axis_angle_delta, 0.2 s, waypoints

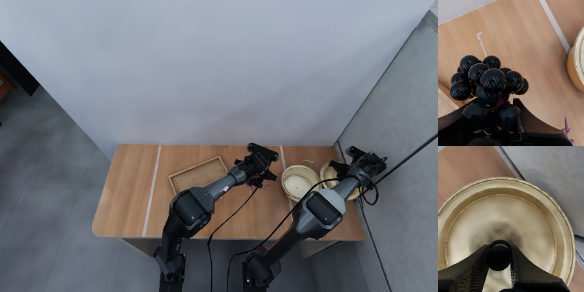R 326 -492 124, 26 -9 -96, -56 -83 -8, 23. L 339 -145 125, 35 -10 -93, -38 -92 -4, 34. Camera -101 -31 955, 56 4 -83, 5 -100 -1

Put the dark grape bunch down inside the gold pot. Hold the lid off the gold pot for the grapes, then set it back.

right position: -0.3 -3.2 0.8; rotation: -0.84 -0.49 -0.25 5.7; gripper: 1.6
left position: 0.4 -3.1 1.2; rotation: -0.21 -0.79 -0.58 4.0; gripper: 2.9
